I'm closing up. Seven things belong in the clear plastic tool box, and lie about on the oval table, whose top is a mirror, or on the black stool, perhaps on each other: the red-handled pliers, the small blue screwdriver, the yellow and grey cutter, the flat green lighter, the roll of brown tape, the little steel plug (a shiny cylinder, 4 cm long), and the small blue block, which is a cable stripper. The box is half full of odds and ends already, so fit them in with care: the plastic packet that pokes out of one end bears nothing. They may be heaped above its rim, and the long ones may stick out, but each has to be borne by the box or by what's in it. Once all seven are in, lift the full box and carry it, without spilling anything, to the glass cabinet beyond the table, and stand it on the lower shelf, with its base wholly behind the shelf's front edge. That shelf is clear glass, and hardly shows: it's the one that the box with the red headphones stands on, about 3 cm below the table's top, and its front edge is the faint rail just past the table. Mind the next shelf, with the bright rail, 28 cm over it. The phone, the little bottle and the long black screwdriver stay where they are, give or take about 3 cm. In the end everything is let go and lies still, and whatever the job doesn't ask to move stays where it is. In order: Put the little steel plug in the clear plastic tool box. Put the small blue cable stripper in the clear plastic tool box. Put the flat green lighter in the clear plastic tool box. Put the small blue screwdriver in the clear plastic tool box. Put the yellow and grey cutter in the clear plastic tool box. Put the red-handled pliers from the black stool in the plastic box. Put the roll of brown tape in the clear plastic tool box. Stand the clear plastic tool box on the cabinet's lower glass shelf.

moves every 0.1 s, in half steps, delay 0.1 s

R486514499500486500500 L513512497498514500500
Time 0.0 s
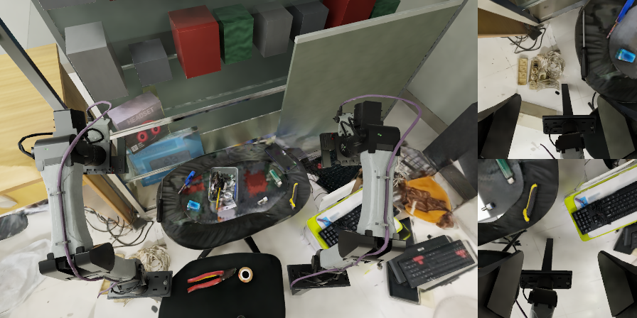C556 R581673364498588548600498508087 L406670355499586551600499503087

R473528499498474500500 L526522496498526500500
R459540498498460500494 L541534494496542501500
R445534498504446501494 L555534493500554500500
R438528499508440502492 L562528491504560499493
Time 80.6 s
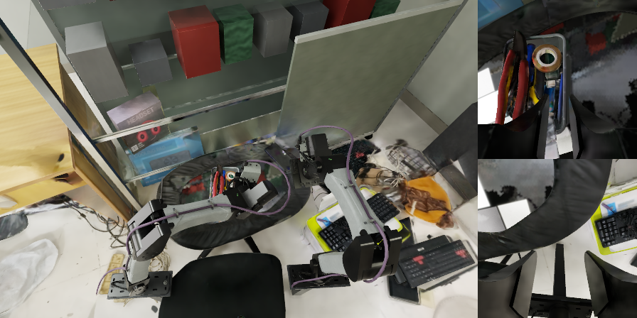C556 R561708364492590543599501517056 L504714368491547588598520500023

R521506483493516496500
R513506483493512496500
R510506484493510496500
R510506486493510496500
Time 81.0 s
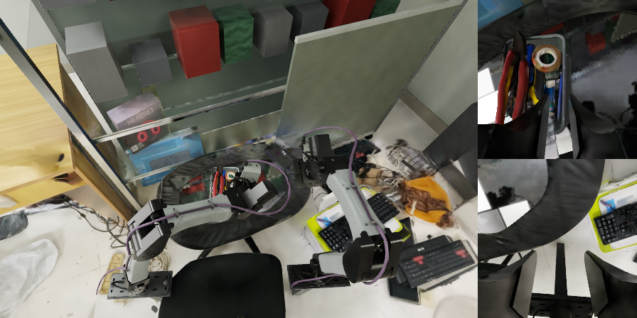C556 R563708364493590543599501513056 L504714368491547588598520500023

R510506486493508496500
R507506487494506499500
R504504491496504499500
R503502495
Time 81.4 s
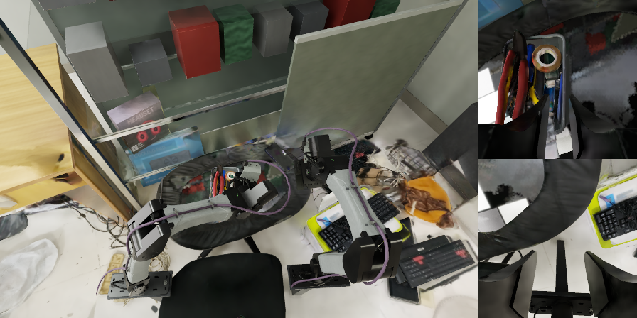C556 R564708362496591541599500511056 L504714368491547588598520500023

hold
hold
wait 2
L500524506500500500494
L501546513500500500494
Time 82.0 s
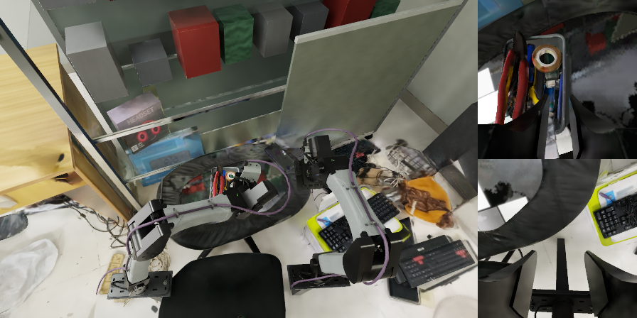C556 R565709362496592540600500510056 L504714368491547588598520500021

L501546513
L493558511
L489558510
L487548509
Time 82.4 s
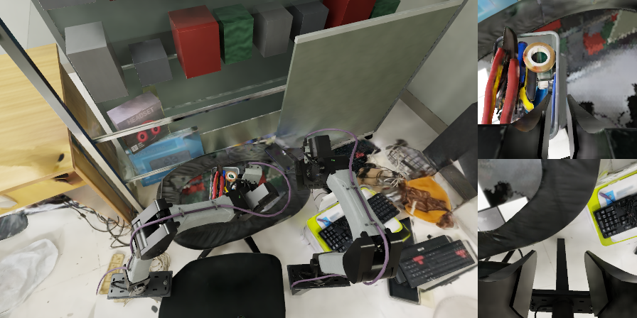C556 R565709362496592540600500509056 L506719368491546588598518500017

L485546509
L483542510
L481540510
L481542510
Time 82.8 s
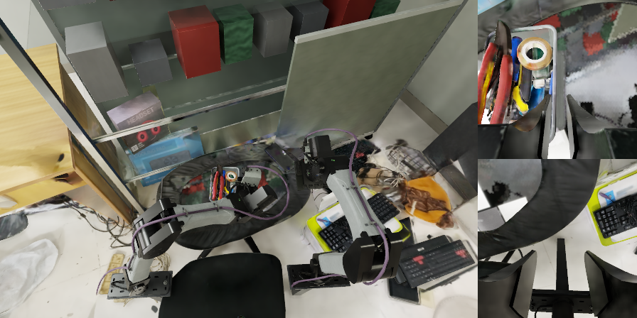C556 R565709362496592540600500509056 L506723369492546588598518500017

L481540510
L482538508
L482538508
L482538506
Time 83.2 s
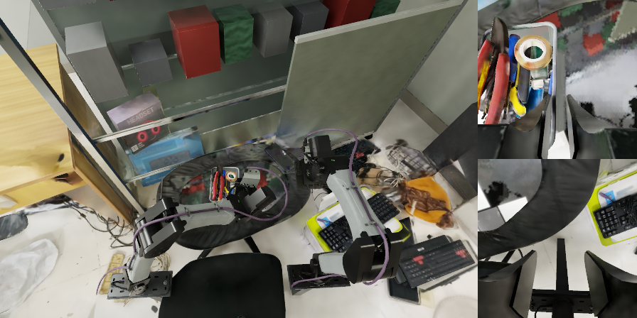C556 R565709362496592540600500509056 L505726370492545589598518500017

L482536506
L481536503495500505500
L481536503495500505500
L481536503493500504500
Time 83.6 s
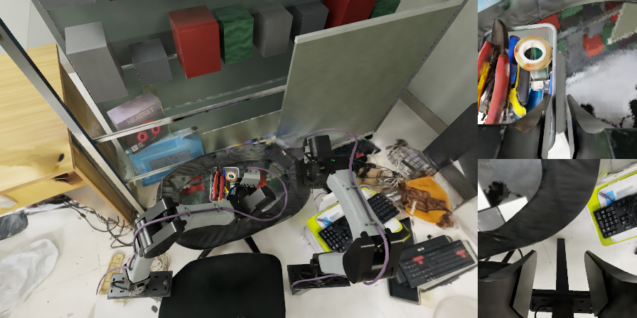C556 R565709362496592540600500509056 L506726370492544589598518500017

L481536503493500504500
L481536501493500504500
L480536499492500506500
L480536499490500508500
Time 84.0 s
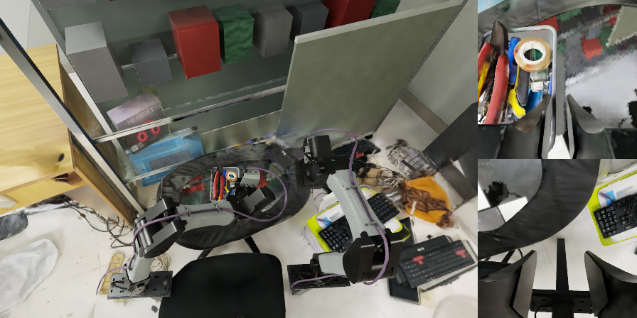C556 R565709362496592540600500509056 L506726370492543590599516501017

L480534497490500508500
L478534497489500510500
L476534496489500510483
L474534496489502510483
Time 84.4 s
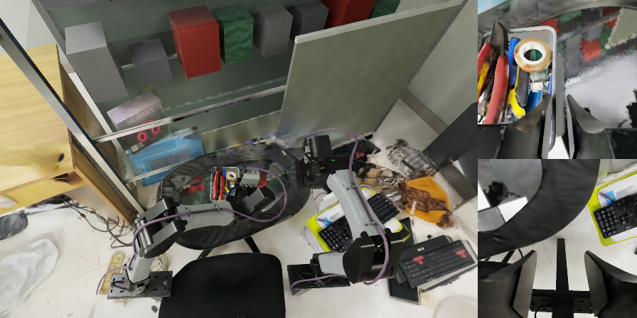C556 R565709362496592540600500509056 L505725371492542590599516502012

L479534493488502507493
L480536489485504509500
L479534486485504511500
L478520490491500512500
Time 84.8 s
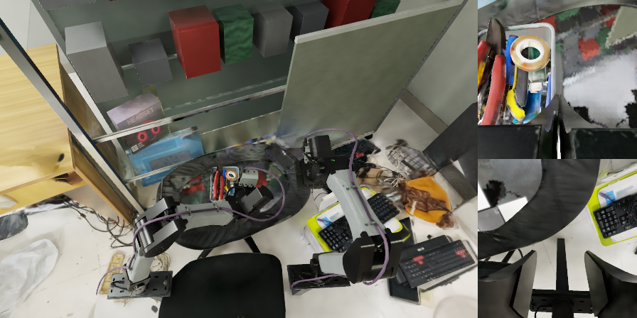C556 R565709362496592540600500509056 L506728371494544590599513500000

L477512492493500513500
L477512492495498513500
L477512492495498513500
L477510492495498511500
L477510492495498511500
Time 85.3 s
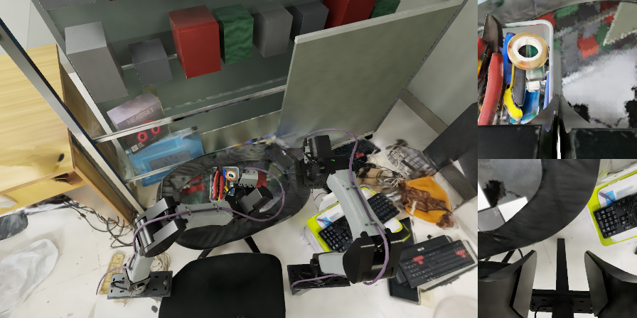C556 R565709362496592540600500509056 L505728371494545589599514500000

L481508493496498509500
L484506496496498507500
L490502498
L496498501
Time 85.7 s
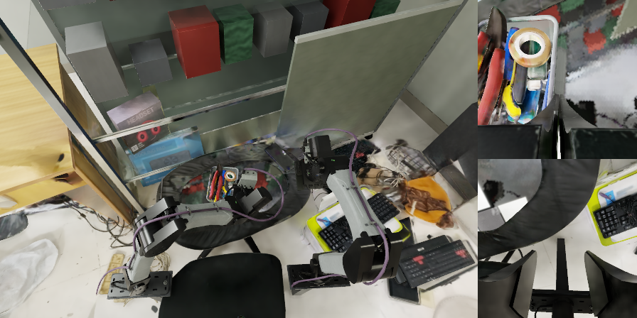C556 R565709362496592540600500509056 L503730370492547588598519499000

L501496502
L505494503
L505492503
L505492503
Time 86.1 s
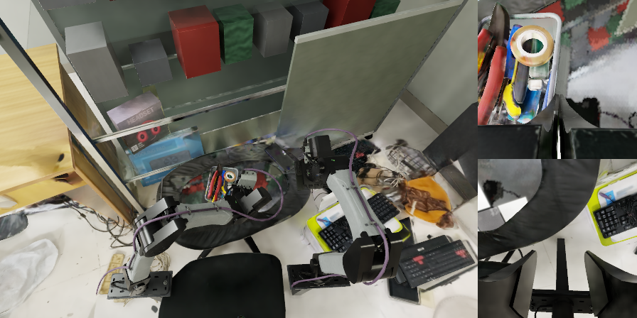C556 R565709362496592540600500509056 L502731370490548587598520499000

L505492503
L505492503
L505494503
L503494503
L503494503
L510476502503502497514
L515456500503506497506
L519438499503508497505
L525418498503510497500
L522412495504514493511
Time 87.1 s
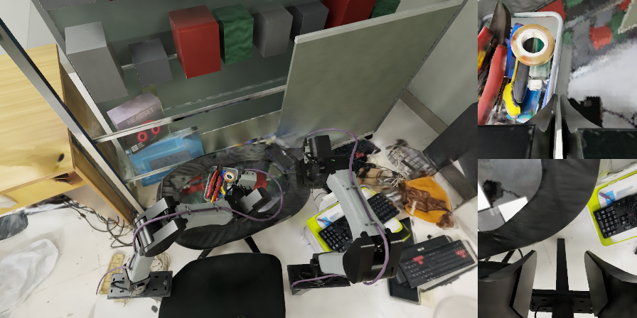C556 R565709362496592540600500509056 L501731369490549587597523499003

L517416492506516491511
L511426490505518489507
L505444489504516491510
L504460491504516491509
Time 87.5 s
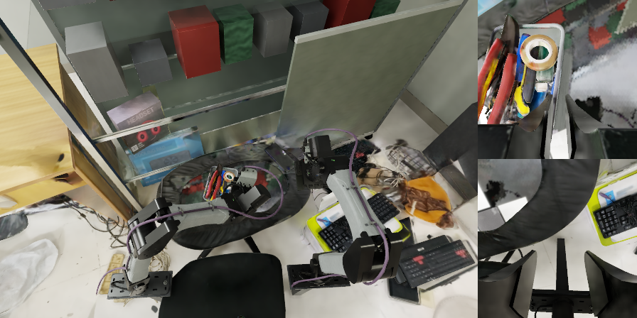C556 R565709362496592540600500509056 L500725369492548587597524495016

L510466494505516487506
L514466495504516484500
L523458498506514483500
L533452500507512481500
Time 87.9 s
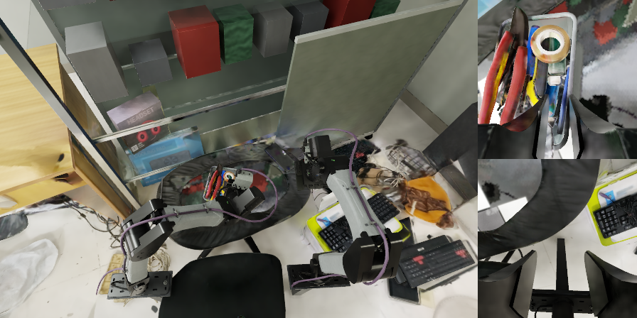C556 R565709362496591540600500509056 L496727367493549587596527492023

L535452501507510481500
L533454500507510481500
L533454500507510481500
L533454500507510481500
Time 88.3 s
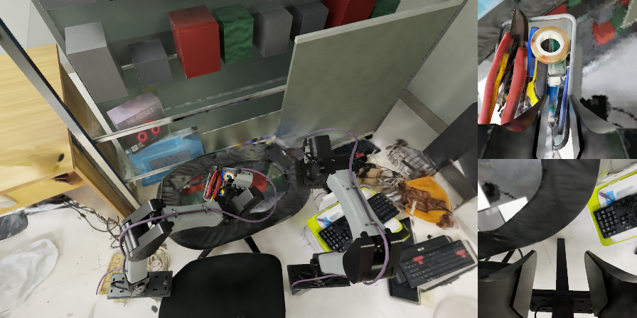C556 R565709362496591540600500509056 L496726367494549587596526492023

L529460499504508484500
L521474497503506488500
L513490497501504496500
L509498498
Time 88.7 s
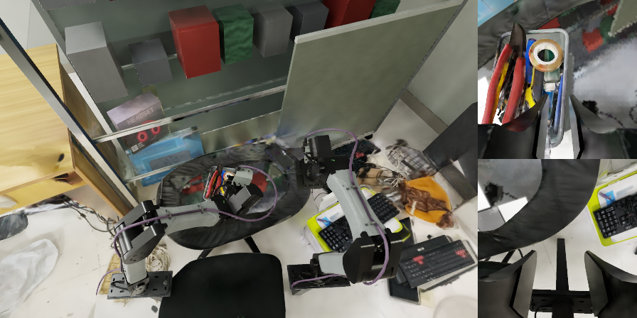C556 R565709362496591540600500509056 L499721368500547588597520490023

L507500498
L504500499
L504500499
hold
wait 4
